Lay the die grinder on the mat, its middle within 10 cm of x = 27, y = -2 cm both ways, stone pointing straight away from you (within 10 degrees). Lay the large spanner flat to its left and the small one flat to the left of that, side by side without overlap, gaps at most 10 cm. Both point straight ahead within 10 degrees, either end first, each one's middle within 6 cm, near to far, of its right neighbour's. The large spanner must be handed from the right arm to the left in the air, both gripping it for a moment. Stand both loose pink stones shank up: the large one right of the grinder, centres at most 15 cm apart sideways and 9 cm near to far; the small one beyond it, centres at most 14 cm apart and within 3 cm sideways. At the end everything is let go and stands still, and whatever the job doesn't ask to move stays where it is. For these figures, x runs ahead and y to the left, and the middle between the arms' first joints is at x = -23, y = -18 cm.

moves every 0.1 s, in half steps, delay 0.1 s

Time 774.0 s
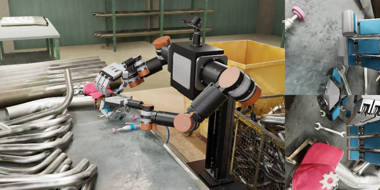C520 R456670723490597524595502530035e478662818 L462701698490599490401491512000e561674623

hold
hold
L501498498e499500497
L500498494500504500500e498498495
L500496487501508498500e497498490
L504494482501512496500e495496485
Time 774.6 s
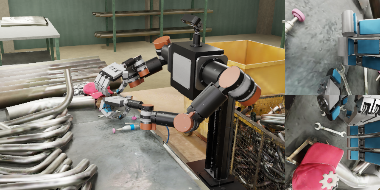C520 R456670723490597524595502530035e478662818 L462701697490599491401492515000e560674621

L504490472501516498500e494496481
L506486466501518496500e493494478
L510482461501520496500e494492476
L514478456501520498500e492492474
L518476449500522500500e493492472
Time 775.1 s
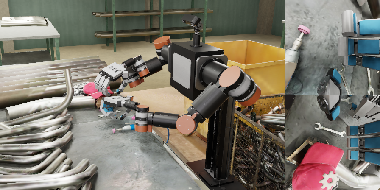C520 R456670723490597524595502530035e478662818 L465697688492599493406494533000e559672616

L522474444500522500500e493490472
L525470443502522501500e493488472
L525470441502522501500e493488472
L527470444500520500500e492488474
L525472447499518502500e495490477
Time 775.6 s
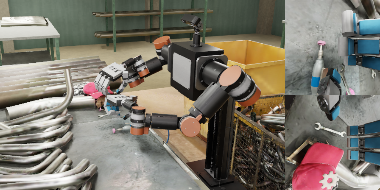C520 R456670723490597524595502530035e478662818 L473689673490599496415494553000e557669608

L526476450501516503500e497492478
L523480459501512503500e499494480
L517484470499510502500e498494487
L509490482e498496493
L503496492e499500497
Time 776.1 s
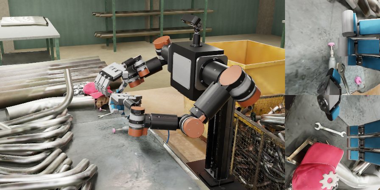C520 R456670723490597524595502530035e478662818 L478684664488599497422492562000e556667604

hold
hold
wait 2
L503508492498504499500e499498497
L513530471496510501500e500496489
L525552443492514499500e502494475
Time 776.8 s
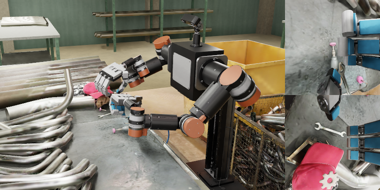C520 R456670723490597524595502530035e478662818 L479686662488599496423493564000e556667603

L539564421492520497500e504490465
L551560410498524499500e503486461
L558548410504522499500e504486459
L559534417508520501500e505484462
L553518430511518504500e504484465
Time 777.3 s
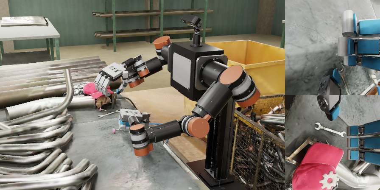C520 R456670723490597524595502530035e478662818 L494702638486599499440493580000e557664594

L542508447511512504500e503486474
L526502469508506503500e504494482
L508500488e500498494
L501498498
hold
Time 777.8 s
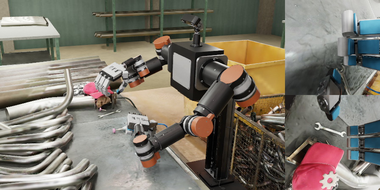C520 R456670723490597524595502530035e478662818 L500702631483598505445487582000e558662589

hold
hold
L500504500
L500508500
L500506500
L500504500
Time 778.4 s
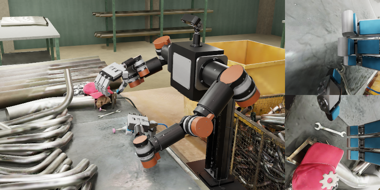C520 R456670723490597524595502530035e478662818 L500704631483598505445487582000e558662589

L500502500500500500535
L500500500500500500535
L500500500500500500518
hold
hold
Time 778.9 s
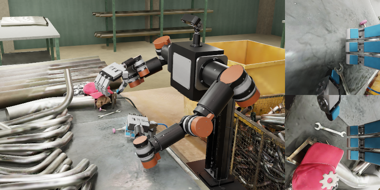C520 R456670723490597524595502530035e478662818 L500704631483598505445487582032e558662589

hold
L500498500
hold
L500494500
L500492500
L500484500
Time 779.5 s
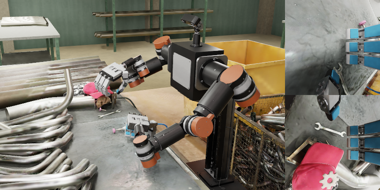C520 R456670723490597524595502530035e478662818 L500703631483598505445486582032e558662589

L500476500
L498480499
L500480500
L504474501
L504474501
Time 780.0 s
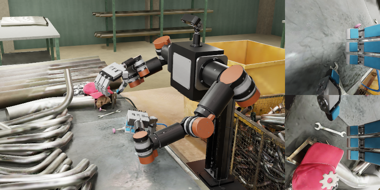C520 R456670723490597524595502530035e478662818 L500697631484599505445487582032e559663588

L502474501
L504474501
L504474501
L502474501
L502474501
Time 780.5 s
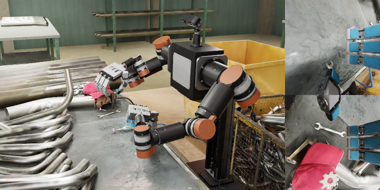C520 R456670723490597524595502530035e478662818 L501690632484599505445487582032e560664587

L502474501
L502474501
L504474501
L504472501
L502476501
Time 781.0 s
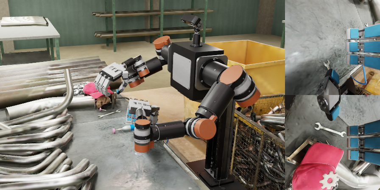C520 R456670723490597524595502530035e478662818 L502682632484599505445487582032e560664586

L500488500
hold
hold
hold
R496504494500502500500e502502494
R485516484498510499500e509506482
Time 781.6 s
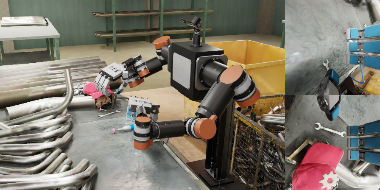C520 R456670723490597524595502530035e479662817 L502680632483598505445487582032e560663586

R475530470497518497500e516514467
R466542458496524499500e524518456
R464550453496526501500e532522448
R468554454495526502500e537522445
R470554453495528507500e542520441
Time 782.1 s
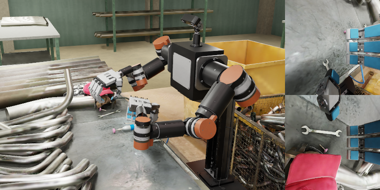C520 R447680713495598521600503509035e484666807 L502680632483598505445487582032e560663586

R478548456497524509500e545518440
R488538462498518512500e544516450
R493530468498514512500e541512457
R498520476499510508500e530508468
R501512485500506506500e520504480
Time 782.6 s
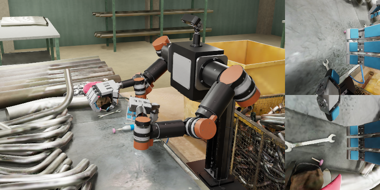C520 R442690703490598519599512490035e495671794 L502680632483598505445487582032e560663586

R502504494e506502494
hold
hold
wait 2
R484526528501512498500e502508505
R456568582501536498500e512522515
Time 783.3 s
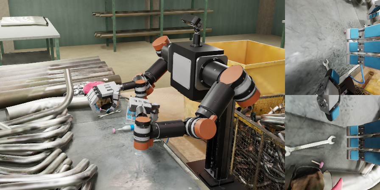C520 R442692703489598519598514486035e497671792 L502680632483598505445487582032e560663586

R454572592502540501500e514524515
R479534546502520501500e506512506
R497506509
hold
hold
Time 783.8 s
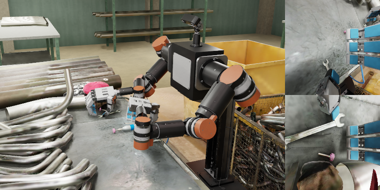C520 R435702716493597521593514467035e499674794 L502680632483598505445487582032e560663586

hold
R498506499498500495495
R496510499495500490495
R494508500495500490500
R496504501
R500502500e489490502
R500502500e487488502
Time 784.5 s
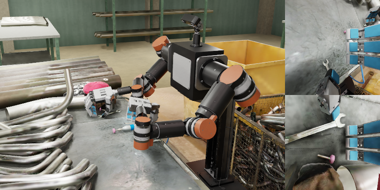C520 R435704715500598518594506467029e498674795 L502680632483598505445487582032e560663586

R497502501
R500502500502500501469
R500500500502500501469
hold
hold
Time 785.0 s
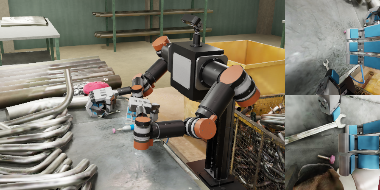C520 R434704715499598519594507467000e497673795 L502680632483598505445487582032e560663586

hold
hold
R499498502
R500494500
R501490496
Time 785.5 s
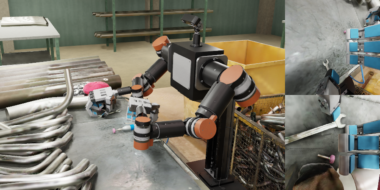C520 R434704716499598519594508467000e496673795 L502680632483598505445487582032e560663586

R505486487
R507484481e493480485
R504490489e492484493
R499494497
hold
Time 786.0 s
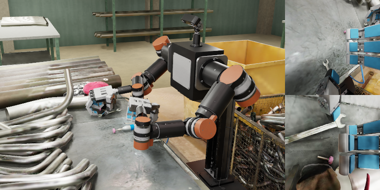C520 R435701713499598519594507467000e495670793 L502680632483598505445487582032e560663586

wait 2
R501498490498496499500e497500501
R506494466497484501500e492496504
R513490441497470503500e487490506
R523490425499460504500e483486507
R534492417499454504500e481482506
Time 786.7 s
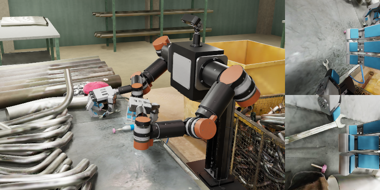C520 R439700701494598516599508488000e493668794 L502680632483598505445487582032e560663586

R544496420499452502500e480482508
R552502433504452501500e480482508
R552506449504458499500e483484507
R542508466504470499500e488486504
R526506482503482499500e493492502
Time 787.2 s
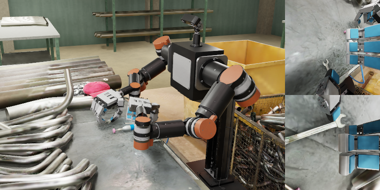C520 R451700685488598514596508526000e489664795 L502680632483598505445487582032e560663586

R508502494501494498500e497498501
hold
hold
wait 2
R500504500
R500510500
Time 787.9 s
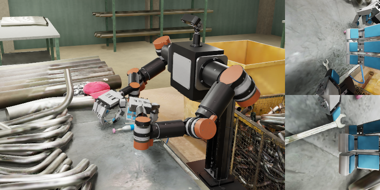C520 R453701683488598514595507531000e488663795 L502680632483598505445487582032e560663586

R500508500
R500506500e513516500
R501506498e515520499
R503506499500500500540
R502502501500500500540
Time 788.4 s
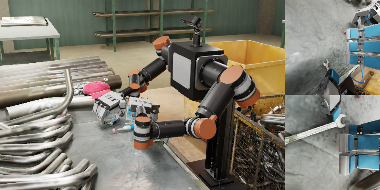C520 R453703683488598514595507531009e490666795 L502680632483598505445487582032e560663586

R500500500500500500521
hold
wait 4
R500498500
R500494500
R500492500
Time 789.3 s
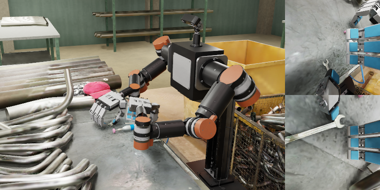C520 R453702683487598514595508531037e490666795 L502680632483598505445487582032e560663586

R500482500
R500474500e502502501
R500482500e506508500
R503496499
hold
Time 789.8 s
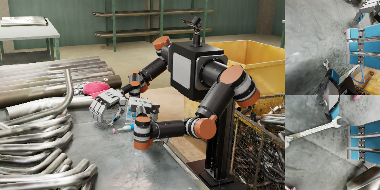C520 R453698683487598514595508531037e491667795 L502680632483598505445487582032e560663586

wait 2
R509502503e503508503
R531504515499502502500e515528512
R550502533499506502500e531550522
R557496554497510501500e545566529
R549488577496516499500e557572535
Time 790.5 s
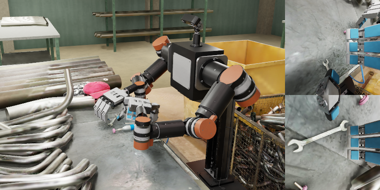C520 R460698689485598515596510528038e495673798 L502680632483598505445487582032e560663586

R534486595498522495500e562568535
R522488606498526493500e563560533
R512494596500524494500e554544528
R506500561502514494500e534526517
R503500522e513510507
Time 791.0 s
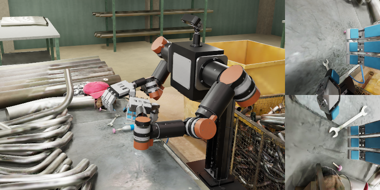C520 R466695713491598517599508508039e509688806 L502680632483598505445487582032e560663586

R501500504
hold
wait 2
R491516507e500506517
R474548525e498514548
R471556532e497516554
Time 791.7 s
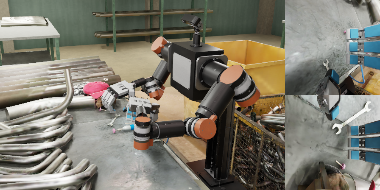C520 R465697716492598517600506507039e511690809 L502680632483598505445487582032e560663586

R486530521e500508530
R498506506
hold
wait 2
R497504497500498500494 L500500500500500500510
R495506496500498500494 L500500500500500500510
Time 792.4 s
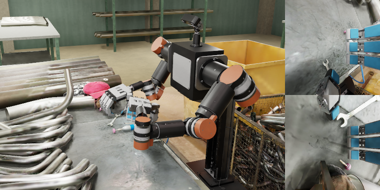C520 R462703719492598517600506507037e510692815 L502680632483598505445487582035e560663586

R496506499 L500500500500500500505
R499504497
Re486494503
R500500500500500500467e485494505
R497500501499500502467
